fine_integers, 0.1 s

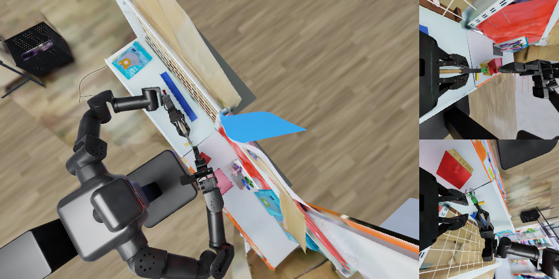R 382 51 149, 13 77 -63, 25 59 77, 27. L 383 159 76, -9 -86 -50, -99 10 -1, 16. Camera 418 -52 1194, 6 10 -99, 84 -55 0
38244,5148,14894,4427,27887,13520,2734,38327,15932,7583,14831,-16517,8657,1604

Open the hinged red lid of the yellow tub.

37594,4957,14665,5015,27792,13952,2776,37217,15783,6565,14968,-16436,8601,0
